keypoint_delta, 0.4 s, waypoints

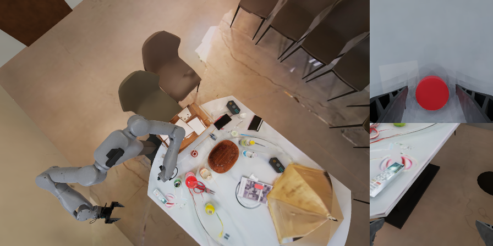R -480 1242 -489, 78 57 -26, -30 -3 -95, 82. L -174 1410 -220, -13 98 -11, -64 0 77, 45. Camera 1427, 0 99 15, 100 0 0

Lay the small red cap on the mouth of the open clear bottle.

L500500500519500477481500523
